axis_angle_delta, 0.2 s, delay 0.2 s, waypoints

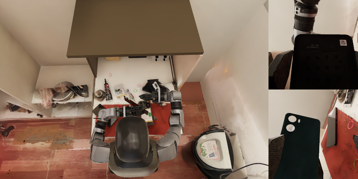R 304 -57 134, 7 99 -12, 27 -14 -95, 82. L 214 -62 145, 4 -100 1, 2 -1 -100, 74. Camera -47 6 990, 42 -2 -90, -4 -100 1

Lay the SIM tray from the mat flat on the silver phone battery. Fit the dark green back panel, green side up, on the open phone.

right position: -1.0 0.0 0.4; rotation: 0.83 0.55 0.00 6.5; gripper: 8.2
left position: -0.7 -1.4 -1.6; rotation: 0.12 -0.80 -0.59 8.6; gripper: 6.2
